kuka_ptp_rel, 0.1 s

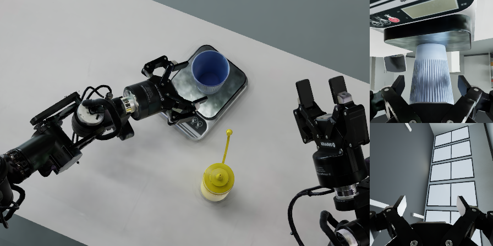R joints 35 -2 87 84 -39 23 -18, 533 -92 457, 69 64 34, 9 39 -92, 88. L joints -43 15 -32 -49 -55 -1 14, 557 114 100, 73 -56 -39, 61 79 0, 87. Camera 212 -21 1247, 21 10 -97, 43 -90 0

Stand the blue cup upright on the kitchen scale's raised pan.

L: PTP_REL {A1 1.86, A2 4.67, A3 -0.94, A4 -7.51, A5 -0.81, A6 1.92, A7 -1.85}
L: GRIP(88.1)
